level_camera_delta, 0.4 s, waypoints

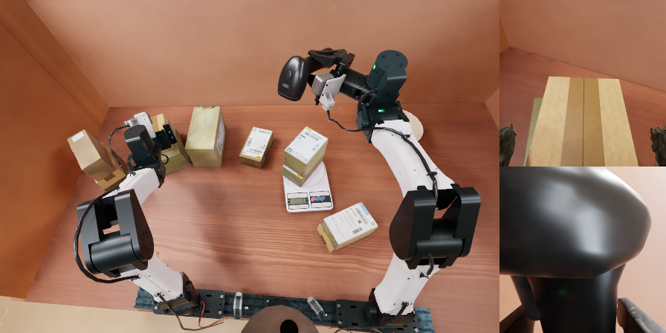R 108 431 530, -80 -7 60, 22 -96 18, 55. L -386 640 523, -29 34 90, 95 -1 31, 91. Camera 822, -8 86 50, 100 9 0

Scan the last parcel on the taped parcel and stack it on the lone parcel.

R500500500500500500461 L499516506498500500501
